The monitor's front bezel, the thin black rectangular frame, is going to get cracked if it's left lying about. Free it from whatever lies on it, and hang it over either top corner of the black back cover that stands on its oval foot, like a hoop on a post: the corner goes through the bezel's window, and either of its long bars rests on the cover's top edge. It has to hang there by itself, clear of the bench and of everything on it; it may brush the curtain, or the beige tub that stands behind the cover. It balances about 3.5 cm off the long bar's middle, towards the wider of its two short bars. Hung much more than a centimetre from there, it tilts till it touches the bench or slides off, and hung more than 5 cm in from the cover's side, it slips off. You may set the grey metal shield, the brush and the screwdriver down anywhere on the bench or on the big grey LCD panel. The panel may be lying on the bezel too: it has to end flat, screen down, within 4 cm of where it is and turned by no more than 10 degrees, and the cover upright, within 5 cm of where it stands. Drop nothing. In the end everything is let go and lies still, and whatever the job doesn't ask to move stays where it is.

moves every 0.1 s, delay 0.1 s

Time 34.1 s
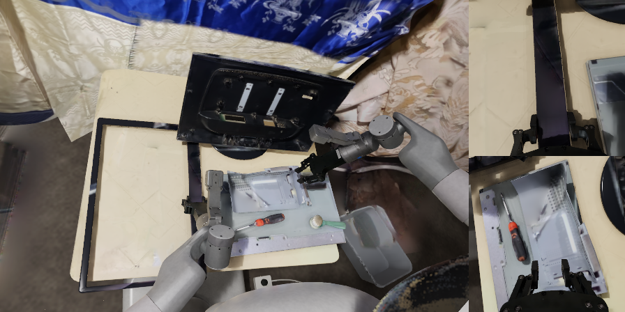C560 R609675327451585480501524597032e668587271 L534709312490577563599504510040e486654213

L479495511e493498498
L479493511499500500490e494499498
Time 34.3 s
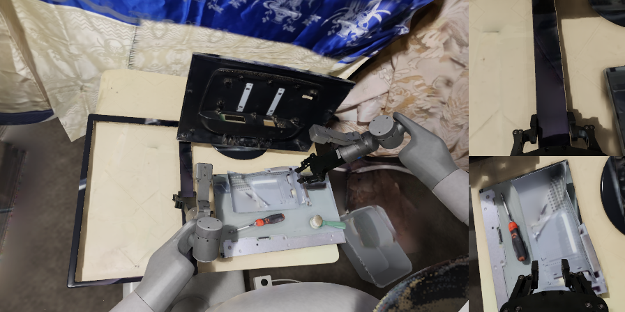C560 R609675327451585480501524597032e668587271 L527708315490578562599504510040e483653214

L474494510497500499490
L464491517499499499490
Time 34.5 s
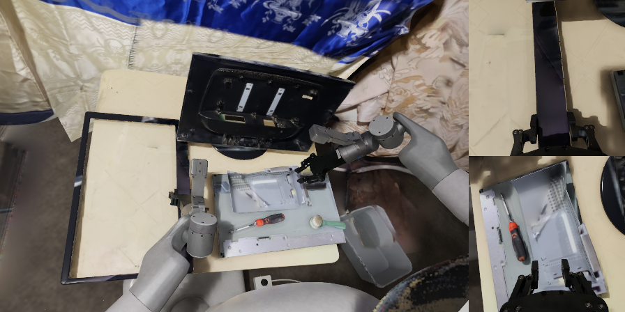C560 R609675327451585480501524597032e668587271 L524708316492579560599503509040e481653213

L478493512
L479490511499498499490
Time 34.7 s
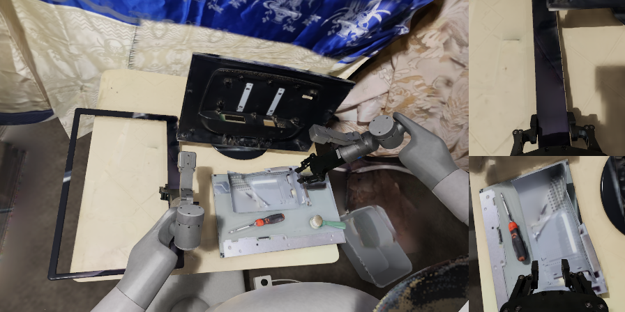C560 R609675327451585480501524597032e668587271 L517706319492580560599503510040e478652214

L475486512497498497490
L466482517499498498490
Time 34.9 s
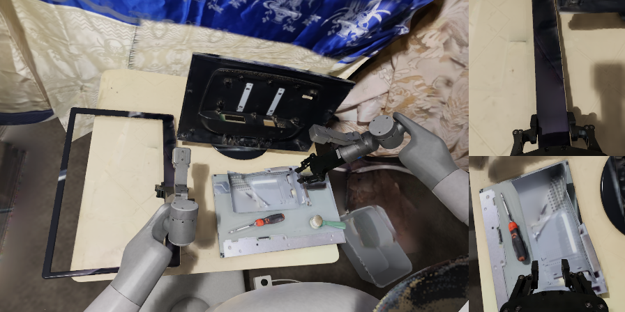C560 R609675327451585480501524597032e668587271 L514705320493582558599501511040e476652215

L478488511
L479478514499498495490
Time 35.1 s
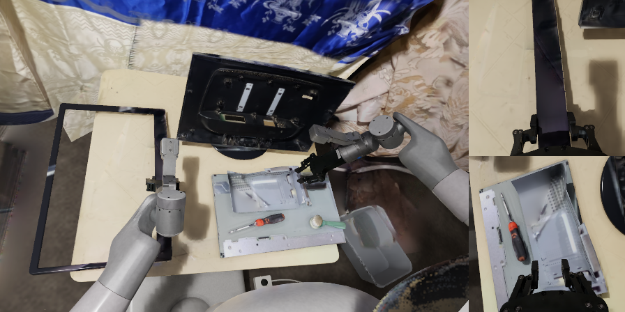C560 R609675327451585480501524597032e668587271 L507702323493582557599500512040e474651216

L475465519498497490490
L473449526501496489490
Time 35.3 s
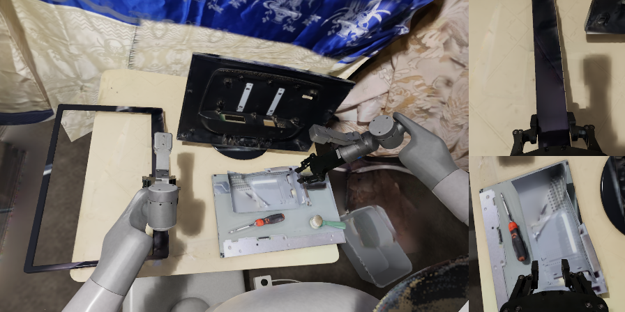C560 R609675327451585480501524597032e668587271 L504698324498584555599494513040e473650217

L483446522502497488490e485492519
L492442520504498487490e481490519
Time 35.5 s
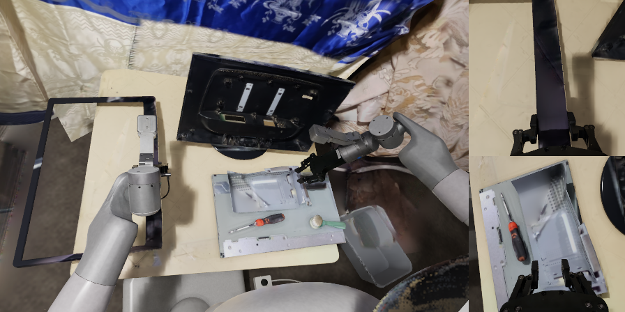C560 R609675327451585480501524597032e668587271 L500688328505584554598485515040e471649220

L491441518505499489490
L496441515505500487490
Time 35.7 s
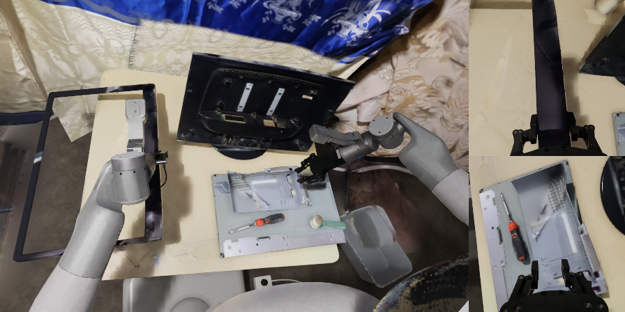C560 R609675327451585480501524597032e668587271 L498677332512582556596475515040e468648224

L497441515506500486490e477484515
L498443514507500486490e469480512
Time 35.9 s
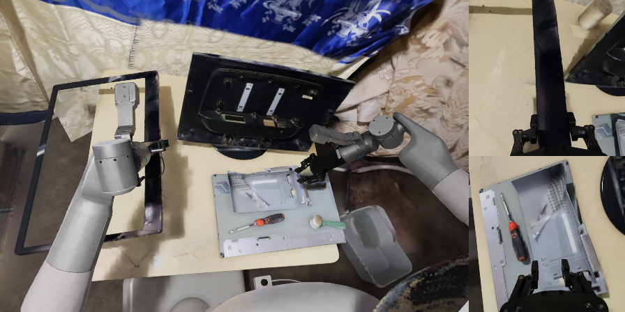C560 R609675327451585480501524597032e668587271 L499665334521578559592464514040e465646226

L497444512507501486490
L502448511508502484490
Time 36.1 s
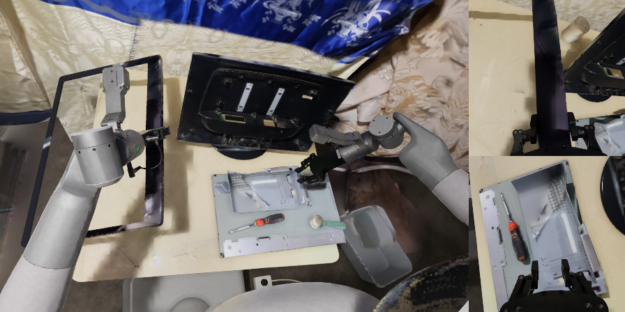C560 R609675327451585480501524597032e668587271 L499651337533571563586451511040e459642229

L502452511508502484490e482486502
L505459509506503484490e481486501
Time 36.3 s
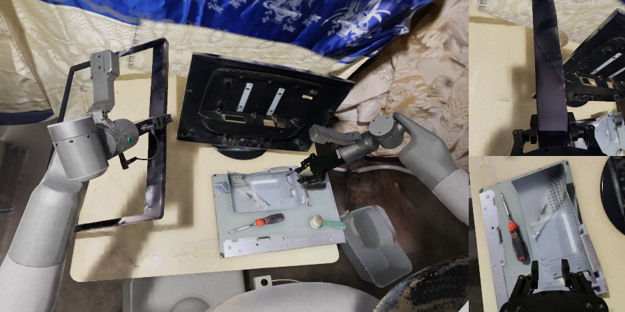C560 R609675327451585480501524597032e668587271 L500643339540564566581442507040e457640229

L505464509506503485490
L510466509505504483490
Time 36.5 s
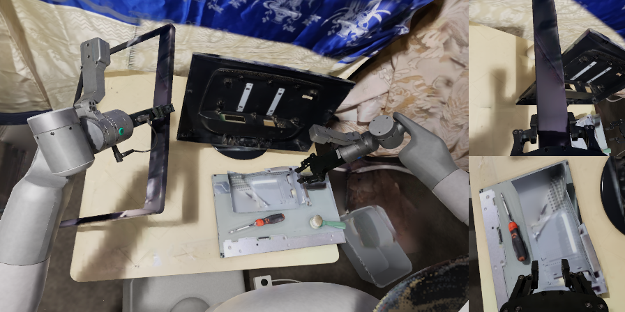C560 R609675327451585480501524597032e668587271 L501635341548556568574433502040e454638230

L511468509505504483490
L511470511504505483490e497495508
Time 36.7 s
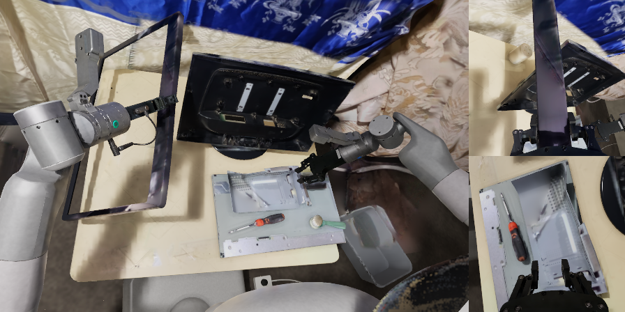C560 R609675327451585480501524597032e668587271 L504627343559544568563423495040e455638232

L512472512503506482490e494492511
L509478516501506484490
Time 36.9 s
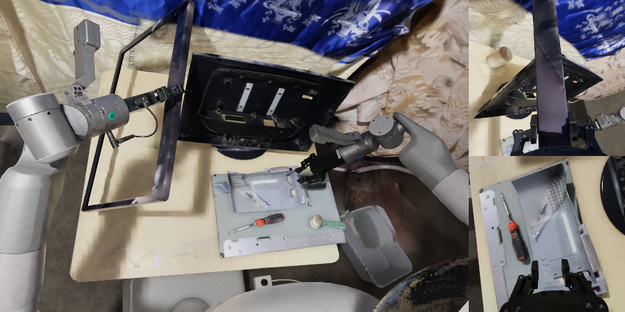C560 R609675327451585480501524597032e668587271 L506622345565536567554417491040e455638233

L511481518499507484490
L511484522497508484490
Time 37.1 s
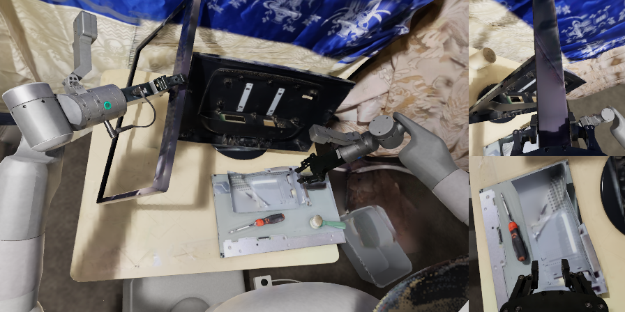C560 R609675327451585480501524597032e668587271 L508619348572527564544411489040e455636237

L510486526495508484490e501484531
L509491526494507486490e498480530
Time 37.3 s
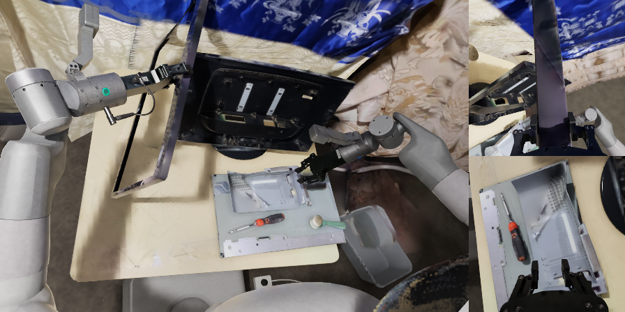C560 R609675327451585480501524597032e668587271 L510616353579520558532406489040e457635243

L506496522493505491490
L505497518494504493490
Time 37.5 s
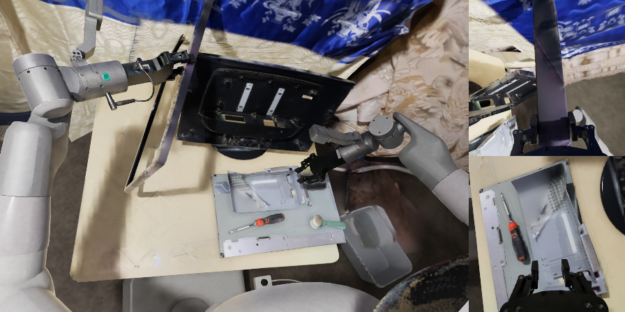C560 R609675327451585480501524597032e668587271 L511615358583515554522403492040e456631249

L504496511497503495490
L506499507498502496490
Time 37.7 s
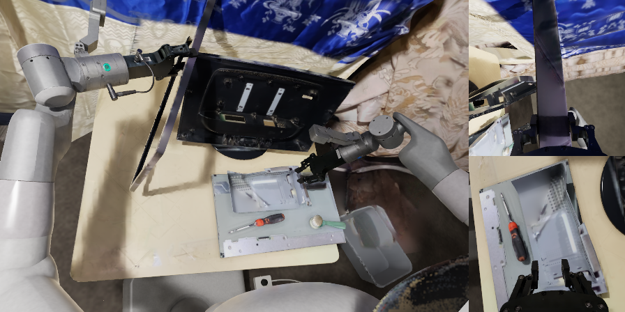C560 R609675327451585480501524597032e668587271 L512614361585513551518402495040e457629252

L508501504498502496490e497492506
L509501503498503496490e495491505
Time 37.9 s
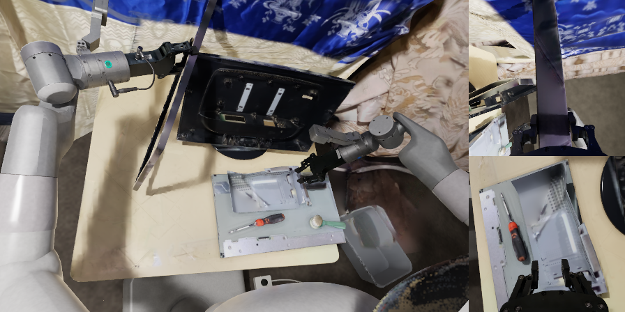C560 R609675327451585480501524597032e668587271 L513615362586511550515401496040e458628254

L505502503499502498490
L506500502499502498490
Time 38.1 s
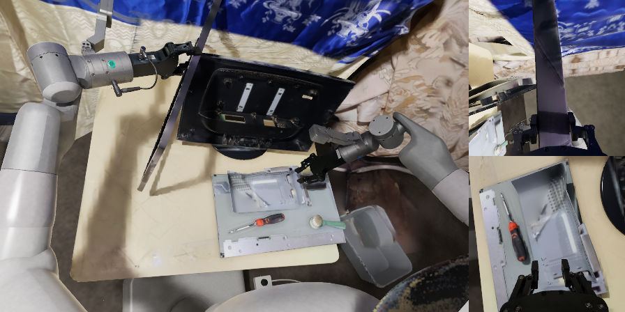C560 R609675327451585480501524597032e668587271 L514615363587510548513401497040e457627255

L506500502499501498490
L506500502499501498490
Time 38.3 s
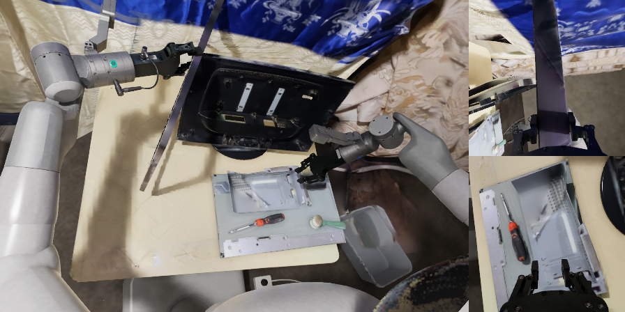C560 R609675327451585480501524597032e668587271 L516616364588509547511401498040e458627256

L506500502499502497490e498494504
L504498501e497494503
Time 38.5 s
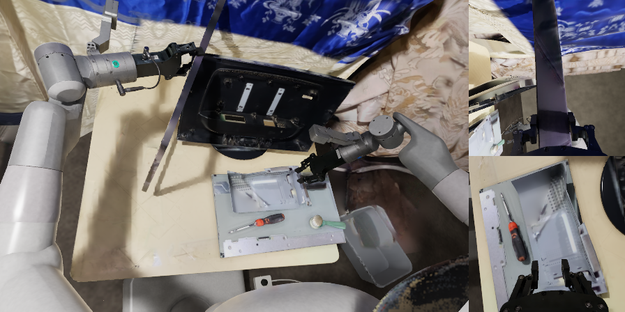C560 R609675327451585480501524597032e668587271 L517616364588508546509400499040e458626257

hold
hold
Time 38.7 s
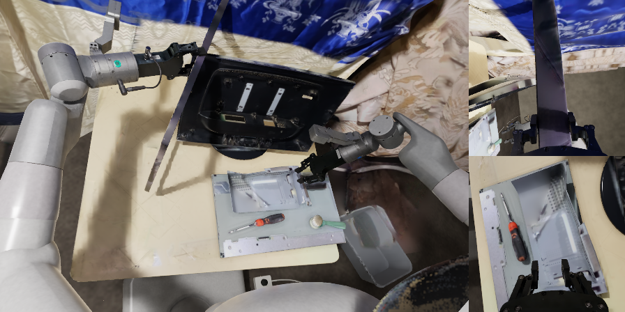C560 R609675327451585480501524597032e668587271 L517616364589507546508400499040e458625257

hold
hold
hold
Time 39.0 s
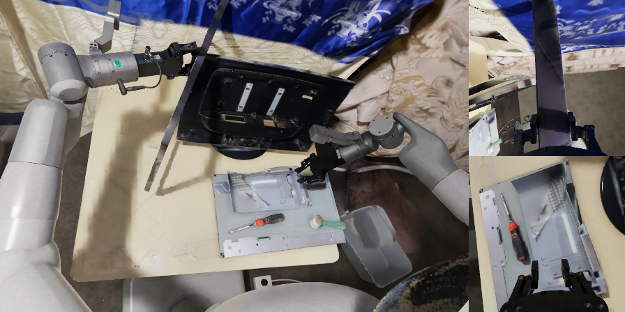C560 R609675327451585480501524597032e668587271 L517616364589507546508400499040e458625257

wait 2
L501505501
L501509502
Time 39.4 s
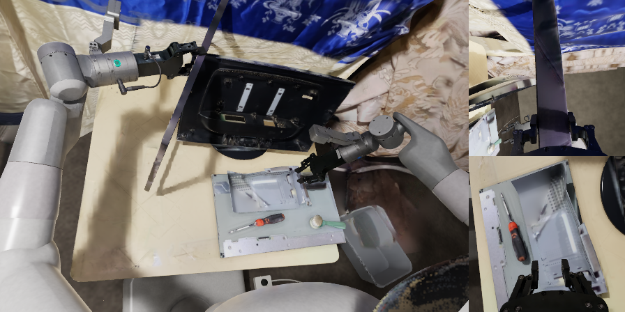C560 R609675327451585480501524597032e668587271 L517616364589507545509400499040e458625257

L501507502499501499490
L500505501
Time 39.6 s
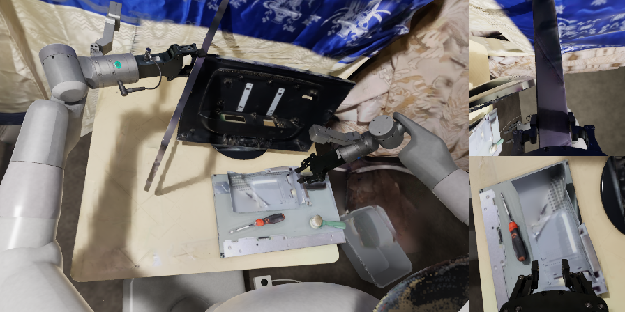C560 R609675327451585480501524597032e668587271 L517618365589507545509400499040e458626258

L500505502e496495502
L501506501e495494502
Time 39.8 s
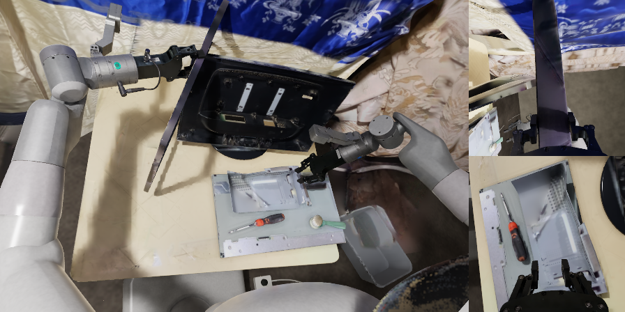C560 R609675327451585480501524597032e668587271 L517619365589506544508400499040e458625258

L499506501
L500505501
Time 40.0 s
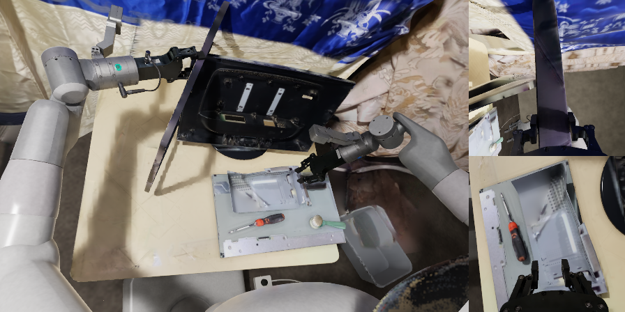C560 R609675327451585480501524597032e668587271 L518620365589507544508400499040e457624258

L500505501
L500506501
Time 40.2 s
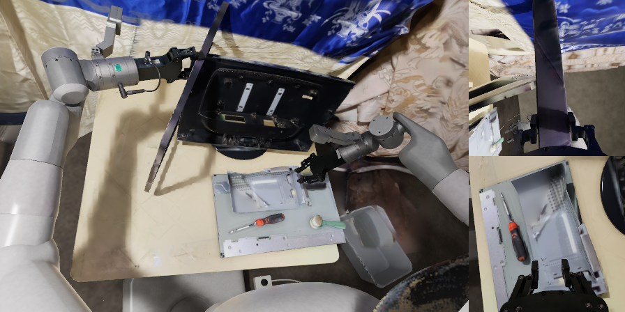C560 R609675327451585480501524597032e668587271 L517620365589506544508400499040e457624258

L500506501e497496501
L500505500e497496501
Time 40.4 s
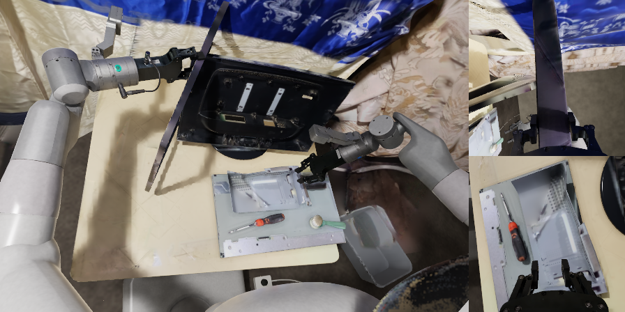C560 R609675327451585480501524597032e668587271 L518620365589506544507400498040e457624258

L499505500
L499505500
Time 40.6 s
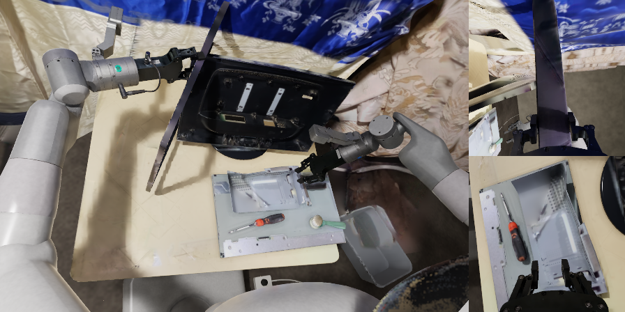C560 R609675327451585480501524597032e668587271 L518620365590505544507400498040e457624258

L499505500
L500505500
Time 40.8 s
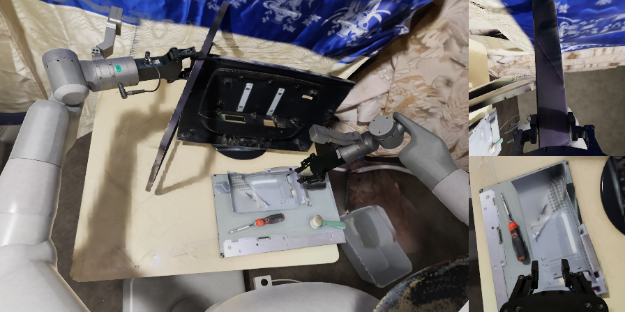C560 R609675327451585480501524597032e668587271 L518620365589505544507400498040e457624258

L500505500
L500504500
L500504500
L500504500
L500504500
L500504500
L500504500
L500504500
L500504500
L500504500
L500504500500501501531
L500504500500501501531
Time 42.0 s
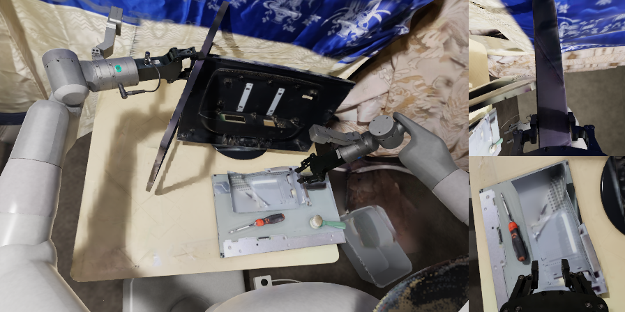C560 R609675327451585480501524597032e668587271 L518621365590506544507400498041e457624258

L500502501499500500527
L501493500501500498509
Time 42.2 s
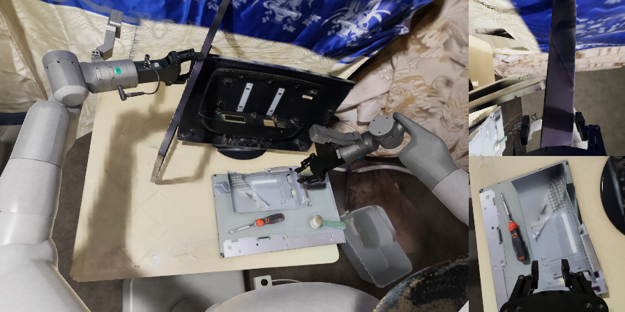C560 R609675327451585480501524597032e668587271 L517623365589508544509400500065e457624258

L501494500
L500496500
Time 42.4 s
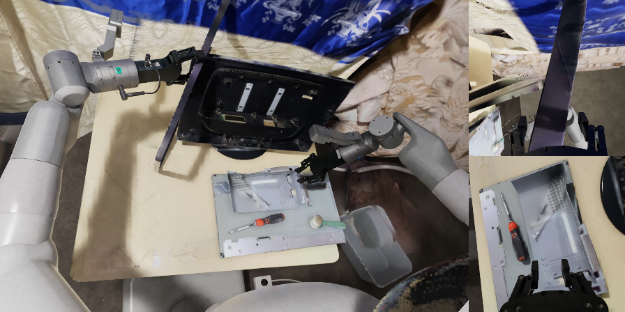C560 R609675327451585480501524597032e668587271 L518623365589507544508400499069e457624258

L500497500
L500497500
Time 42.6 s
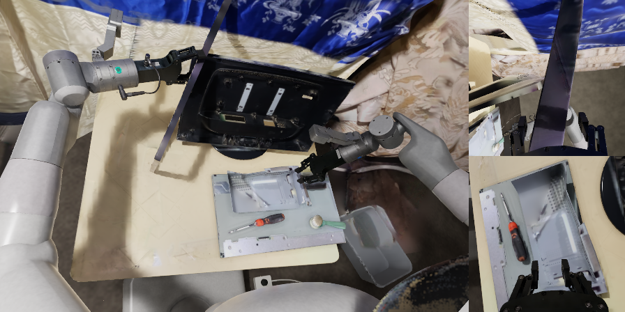C560 R609675327451585480501524597032e668587271 L517622365589507544508400499069e457624258

L500498500
hold
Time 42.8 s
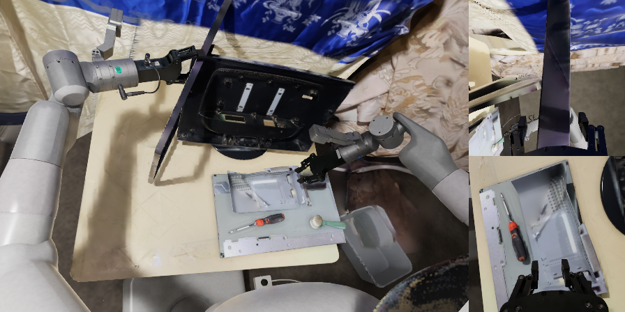C560 R609675327451585480501524597032e668587271 L517622365589507544508400499069e457624258

hold
hold
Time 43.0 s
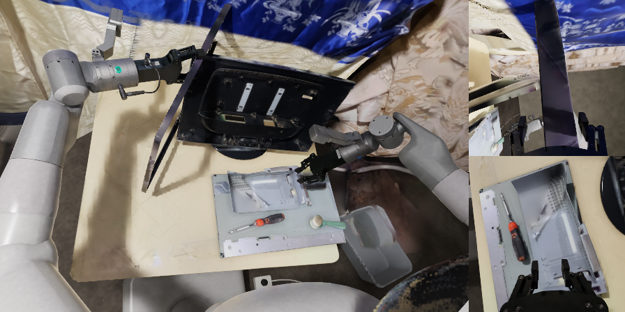C560 R609675327451585480501524597032e668587271 L517622365590506544508400499069e457624258

hold
hold
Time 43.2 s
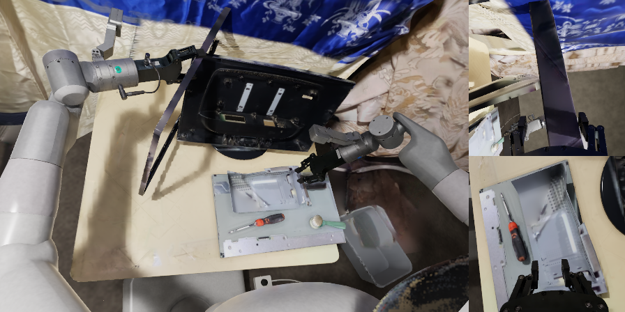C560 R609675327451585480501524597032e668587271 L517622365590506544508400499069e457624258

hold
hold
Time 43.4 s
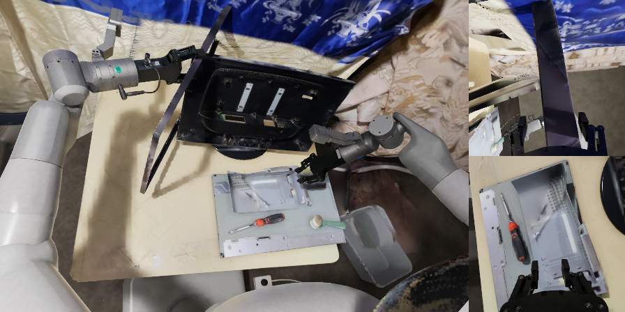C560 R609675327451585480501524597032e668587271 L517622365590506544508400499069e457624258

hold
hold
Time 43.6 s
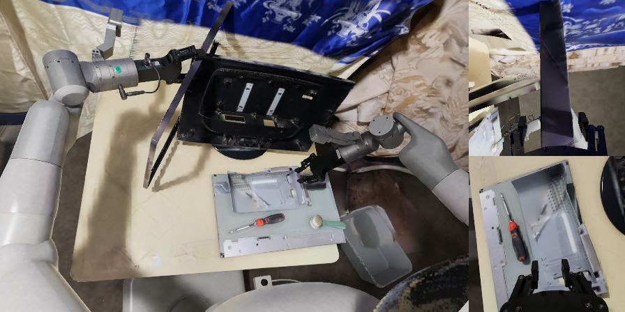C560 R609675327451585480501524597032e668587271 L517622365590506544508400499069e457624258

hold
hold
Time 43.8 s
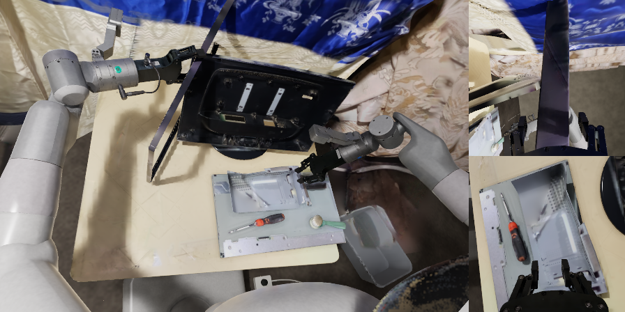C560 R609675327451585480501524597032e668587271 L517622365590506544508400499069e457624258

hold
hold
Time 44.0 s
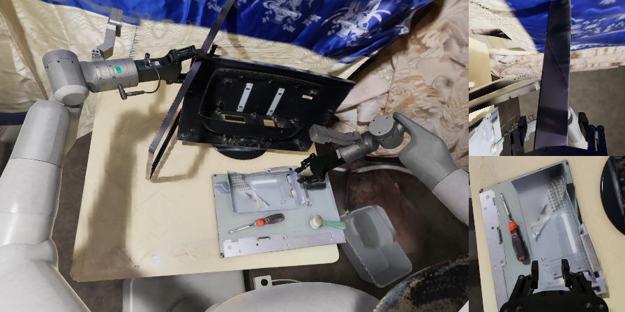C560 R609675327451585480501524597032e668587271 L517622365590506544508400499069e457624258

hold
hold
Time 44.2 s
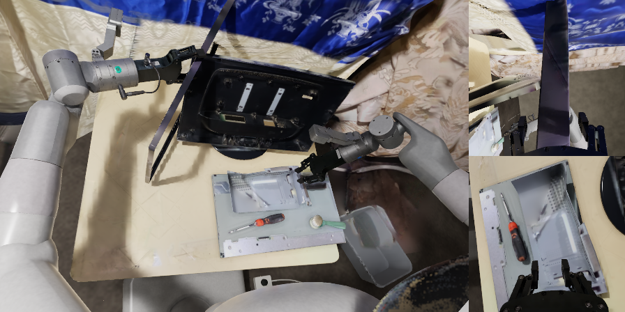C560 R609675327451585480501524597032e668587271 L517622365590506544508400499069e457624258

hold
hold
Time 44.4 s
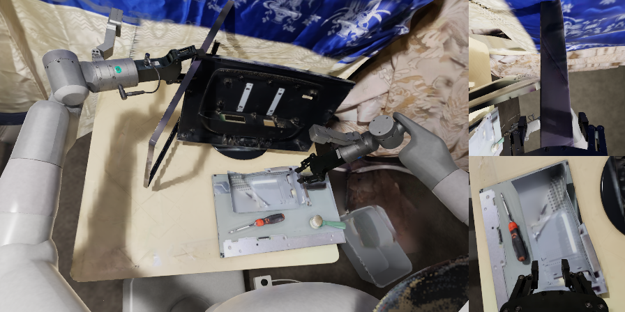C560 R609675327451585480501524597032e668587271 L517622365590506544508400499069e457624258

hold
hold
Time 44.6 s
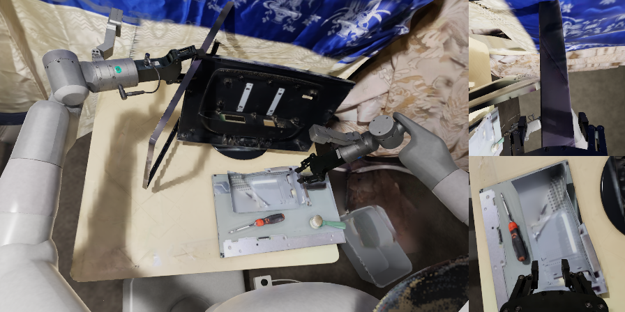C560 R609675327451585480501524597032e668587271 L517622365590506544508400499069e457624258

L491499496
L481498492
L473499489
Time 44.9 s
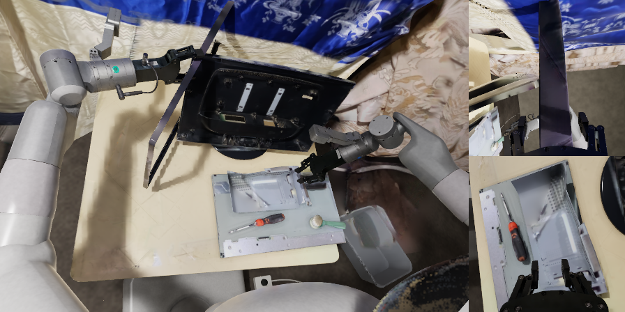C560 R609675327451585480501524597032e668587271 L515621364590506544507400499069e456623257

L474500488
L478500490e481489490
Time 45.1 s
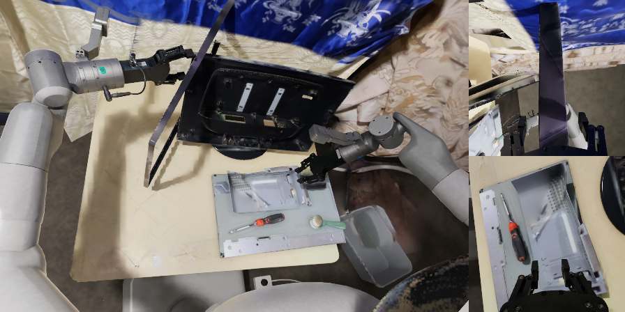C560 R609675327451585480501524597032e668587271 L510621362590506544508400499069e453623255

L488500495e485488494
L490502496
